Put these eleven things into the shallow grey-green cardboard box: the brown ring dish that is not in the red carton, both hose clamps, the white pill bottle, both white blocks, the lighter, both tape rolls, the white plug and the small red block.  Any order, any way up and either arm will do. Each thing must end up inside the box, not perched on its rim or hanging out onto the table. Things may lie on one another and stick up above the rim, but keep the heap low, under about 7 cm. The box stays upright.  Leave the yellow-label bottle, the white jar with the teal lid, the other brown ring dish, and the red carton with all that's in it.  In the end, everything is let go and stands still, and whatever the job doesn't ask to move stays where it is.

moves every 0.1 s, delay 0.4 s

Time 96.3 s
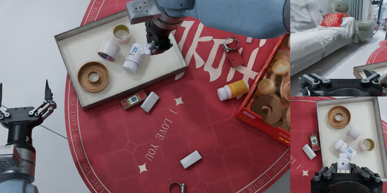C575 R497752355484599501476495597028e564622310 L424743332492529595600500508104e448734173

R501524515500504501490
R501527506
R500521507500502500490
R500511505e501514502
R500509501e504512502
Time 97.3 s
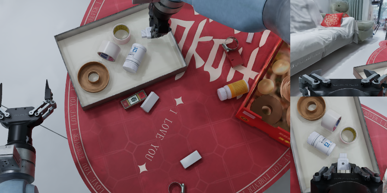C575 R498766369484599503487495599028e561637314 L424743332492529595600500508104e448734173

R500508500
R500506500
R500504500500500500514
R500502500500500500513
R499501500500500500511
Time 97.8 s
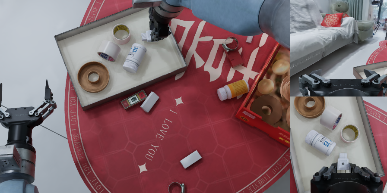C575 R498770369484599503487495599028e560640315 L424743332492529595600500508104e448734173

Re504504500
Re504504500
hold
hold
hold
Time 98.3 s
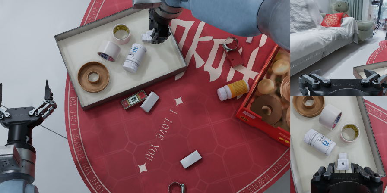C575 R498771370484599503487494599040e560641315 L424743332492529595600500508104e448734173

R502485499
R501470500
R512469500501496499500
R525478496500492498500
R532486494499492497500
R532490496500493497500
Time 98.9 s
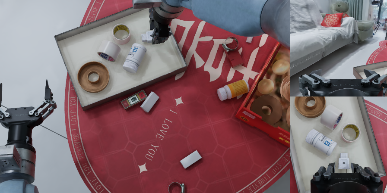C575 R499768369484599503487495599040e562640314 L424743332492529595600500508104e448734173

R533495495500492498500e523494495
R537498493500491497500e525497494
R521499495499495499500
R518498495499494499512
R529499496500492498512
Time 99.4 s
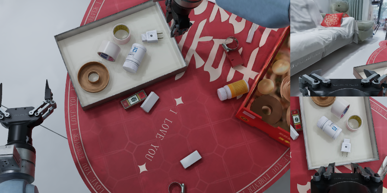C575 R514758369488599502473495596040e571631312 L424743332492529595600500508104e448734173

R538500495500492497508
R523500495500495498500
R521501496500495498500
R527502496500492498500
R532503495499493497500e518501494
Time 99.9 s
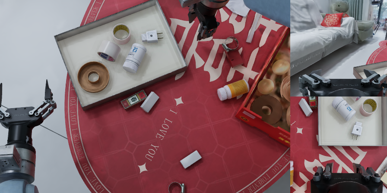C575 R527758367491600500462496592050e579629310 L424743332492529595600500508104e448734173

R523501495499495498500e515502495
R514504496500496500500
R513507497500496499500
R512507497500497499500
R509506498500497499500
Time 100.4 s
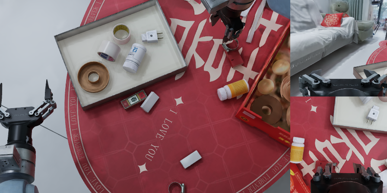C575 R542759366496600499451498587051e585628308 L424743332492529595600500508104e448734173

R508505498
R507504498500498500500
R508504499
R507504498499498499500
R506504497
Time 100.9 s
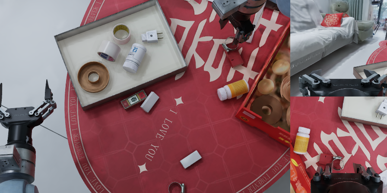C575 R547761365497600499446499584051e588629307 L424743332492529595600500508104e448734173

R504503499
R502502500
hold
hold
hold
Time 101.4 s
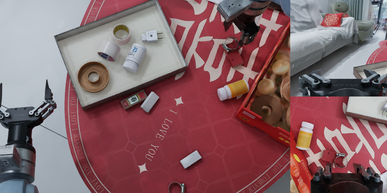C575 R551763365498600499444500583051e588630307 L424743332492529595600500508104e448734173

hold
R500504499
R500508498
R500509498
R500508499
R500507499
R501507499
R500505499
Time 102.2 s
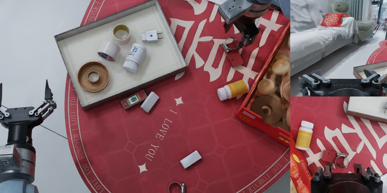C575 R551765364498600499444500583051e588631307 L424743332492529595600500508104e448734173

R500502500501500500460
R500499500501500500460
R500499499500500500460
R500499500500500500466
R500499500500500500466
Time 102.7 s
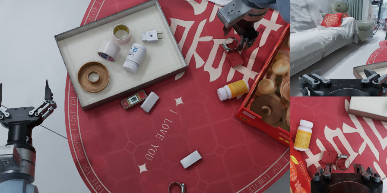C575 R551768364498600499444500583046e588632308 L424743332492529595600500508104e448734173

R500499500500500500466
R498485500
R497471501501501501490
R480465508503503502490
R465468511504504502490
R458479512504503502490
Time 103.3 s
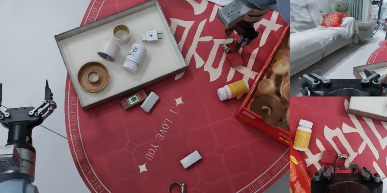C575 R551767364498600499444500583035e588631308 L424743332492529595600500508104e448734173

R462489511503503502490e489504505
R468495511503503502490e490508506
R467497511503503502490
R465498512503503502490
R465499512503503502490
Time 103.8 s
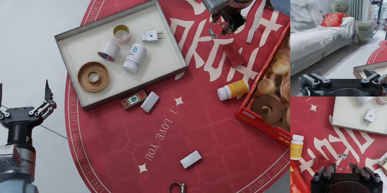C575 R537753369496600505450493586035e585626307 L424743332492529595600500508104e448734173

R467500513503503502490
R466501513503503502490
R466502512503503501490
R466504512503503501490e483515507
R465505512503503502490e483518507
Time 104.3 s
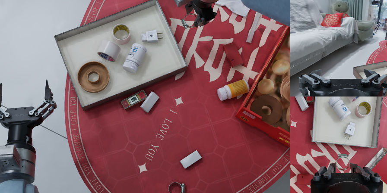C575 R522753374493599510454488588035e578628310 L424743332492529595600500508104e448734173

R467506511503503502490
R476515509502502501490
R485522505501502501490
R492524503
R492518502501501501490
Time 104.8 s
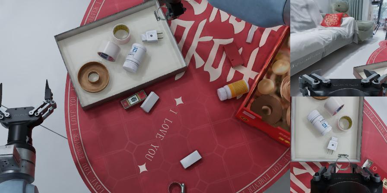C575 R503754380491598517460481590035e567635313 L424743332492529595600500508104e448734173

R494514502e499515501
R498513500
R500511499
R500508501
R499507501
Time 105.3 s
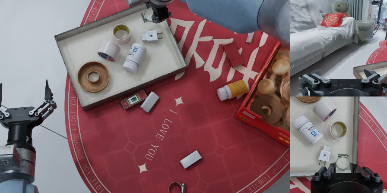C575 R498764382490598519461479590035e561642315 L424743332492529595600500508104e448734173

R499508500
R499508500
R499506500
R499503500500500500514
R499502500500500500513
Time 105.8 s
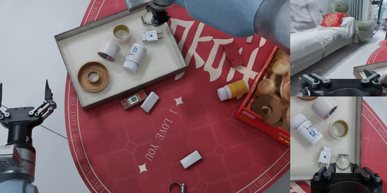C575 R498768382490598519462479590035e561646315 L424743332492529595600500508104e448734173

R499501500500500500511
Re503505500
Re503505500
hold
hold
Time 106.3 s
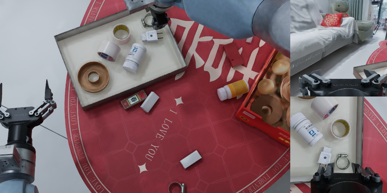C575 R498770382490598519462479590046e561648315 L424743332492529595600500508104e448734173

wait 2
R501486497
R502471494499499499500
R502469483
R504479472499498500500
R506487462497497499500
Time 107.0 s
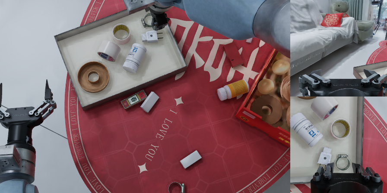C575 R498770381491598519462479590046e562648315 L424743332492529595600500508104e448734173

R505490462498497499500
R505493462498497499500
R507497460498497499500
R503498475
R504500475498498500500
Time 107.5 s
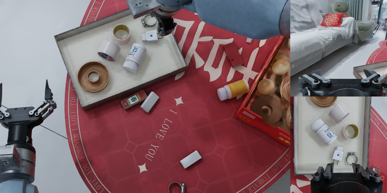C575 R502758369492598516460482590046e571637313 L424743332492529595600500508104e448734173

R507500469498498499500
R509500462498497499500
R503499474499497500500
R504500475499498499500
R507499470498498499500e505488496
